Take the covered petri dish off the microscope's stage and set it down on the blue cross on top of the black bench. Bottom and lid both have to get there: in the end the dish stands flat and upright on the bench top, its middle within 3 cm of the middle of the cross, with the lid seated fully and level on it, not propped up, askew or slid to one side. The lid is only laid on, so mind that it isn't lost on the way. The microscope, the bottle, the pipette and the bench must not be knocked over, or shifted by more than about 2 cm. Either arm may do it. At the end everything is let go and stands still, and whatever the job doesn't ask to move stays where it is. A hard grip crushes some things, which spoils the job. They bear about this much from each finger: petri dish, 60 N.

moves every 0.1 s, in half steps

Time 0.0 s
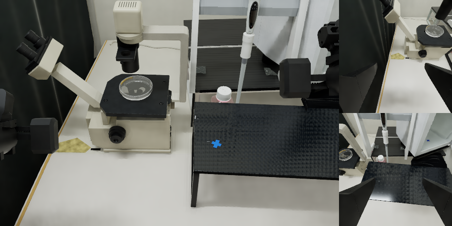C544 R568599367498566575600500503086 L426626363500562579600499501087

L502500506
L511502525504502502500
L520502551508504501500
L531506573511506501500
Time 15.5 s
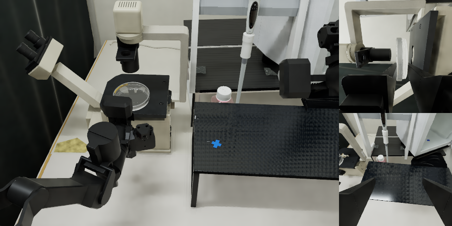C544 R568599367498566575600500503086 L475641401513497599501600503015

L558506466500514500500
L608512429500526500500
L645514392500534500500
L654514369500538500500
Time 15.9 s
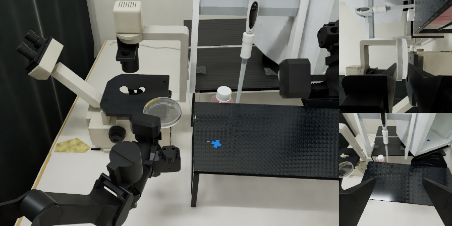C544 R568599367498566575600500503086 L498643385531497595502600503015

L643516357500538500500
L621514358502536499500
L589514379500530500500
L550506423500520500500
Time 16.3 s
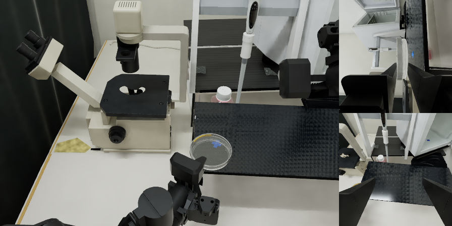C544 R568599367498566575600500503086 L520646359552496585502600503015

L517500470500508500500
L503500495
hold
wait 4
L498508501
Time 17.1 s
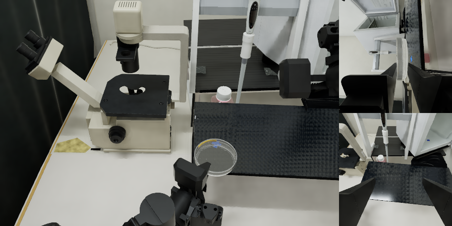C544 R568599367498566575600500503086 L521646357554496584503600503015

L500516500
L499518498
L499516498
L500514500
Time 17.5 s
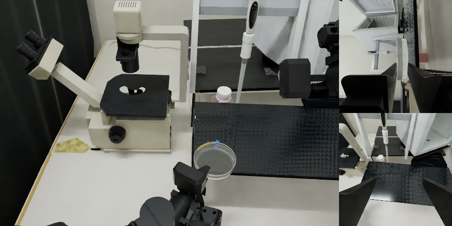C544 R568599367498566575600500503086 L521649357554496584503600503015

L500514500
L500508500
L499510498
L499512498
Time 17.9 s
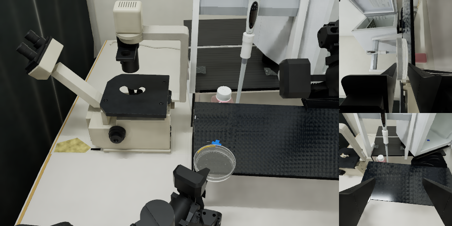C544 R568599367498566575600500503086 L521651357554496584503600503015

L498512501
L502510499
L500510500
L500510500
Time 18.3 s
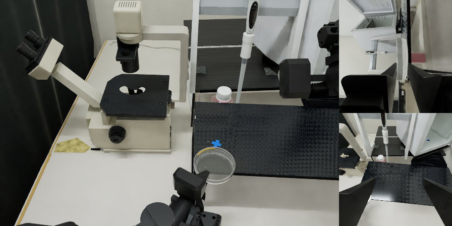C544 R568599367498566575600500503086 L521653356554496584503600503015

L498510501
L499508498
L500504503
L501502507
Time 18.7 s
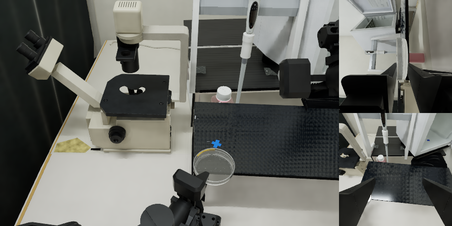C544 R568599367498566575600500503086 L521654357554496584503600503015

L502504509
L501502510
L500504506
hold
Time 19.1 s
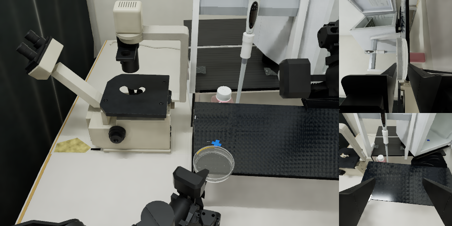C544 R568599367498566575600500503086 L521654358554496584503600503015

hold
hold
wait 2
L499502498500500500540
L499500498500500500540
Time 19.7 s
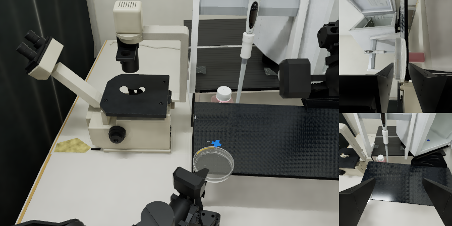C544 R568599367498566575600500503086 L521655358554496584502600503037

L496500493500500500540
L492494488502500499538
L492496488499500498523
L492494491499498498507
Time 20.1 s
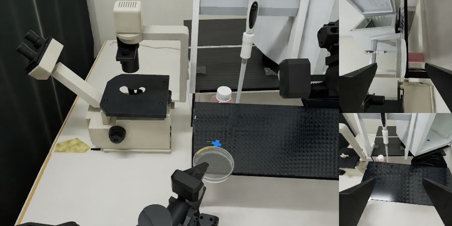C544 R568599367498566575600500503086 L520654356554496584502600503087

L494496490
L494494490
L495500494476502463500
L497498497452506425500
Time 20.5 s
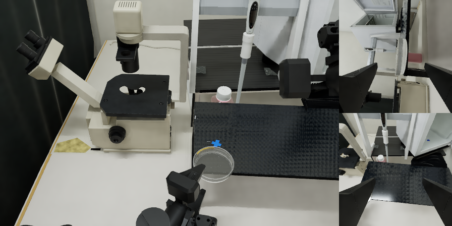C544 R568599367498566575600500503086 L519654355553497584518598493087

L499496498440506404500
L500498500438506403500
L498498501440506404500
L500498500440506404500
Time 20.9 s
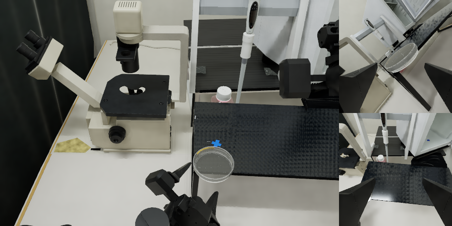C544 R568599367498566575600500503086 L518654355554497584571555457087

L500498500438506406500
L500498500438508406500
L501498502450502451500
L502500506463500497500
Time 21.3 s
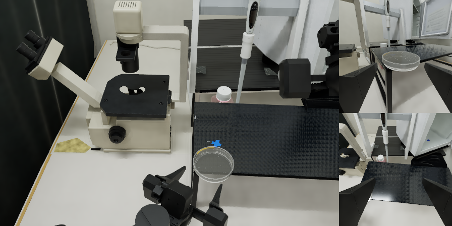C544 R568599367498566575600500503086 L519655355554503584584498446087

L505498506475500516500
L505500506478502514500
L504496507481500511500
L504498505488500508500
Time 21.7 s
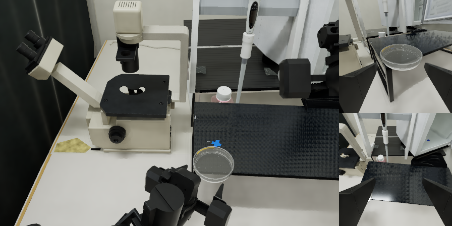C544 R568599367498566575600500503086 L519656357553522582584500445087

L504496505494500502500
L505496506496500501500
L506496508
L506498508497500503500
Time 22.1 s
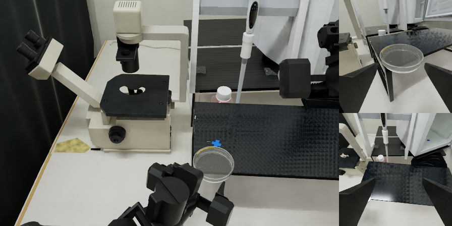C544 R568599367498566575600500503086 L520656358553525581584500446087

L505498506495500504500
L504496507
L505500509494500502500
L504498507
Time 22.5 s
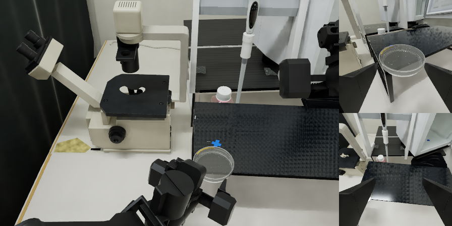C544 R568599367498566575600500503086 L521656359552529580584500446087

L503498503
hold
L503496500
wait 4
L500498500500500500495
L502500499500500500495
